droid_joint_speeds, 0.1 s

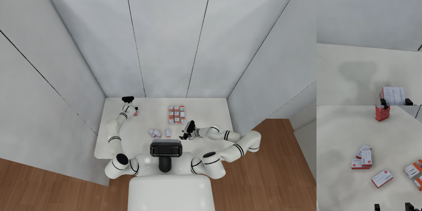R joints 29 55 -142 -118 -107 -33 173, 290 -149 158, 26 48 -84, 88 -47 0, 49. L joints -60 -94 141 35 115 40 -216, 570 264 79, 50 5 -87, 8 -100 -1, 36. Camera -159 16 1396, 50 2 -87, -1 -100 -2

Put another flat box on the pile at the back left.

[0.00, 0.00, 0.00, 0.00, 0.00, 0.00, 0.00, 0.16, 0.01, 0.01, 0.01, 0.03, 0.01, 0.00, -0.02, 0.65]
